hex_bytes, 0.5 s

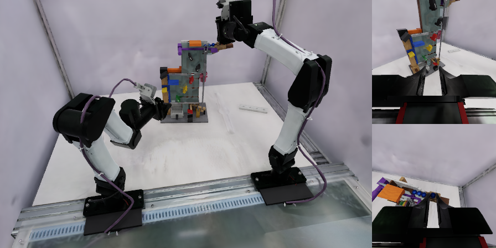R 145 318 963, -25 21 95, 95 -15 28, 16. L -87 527 782, 55 -17 82, 83 -1 -56, 36. Camera 727, 0 63 77, 100 0 0

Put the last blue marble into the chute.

8027FA8018027F67EFAFD80080080080080080098E
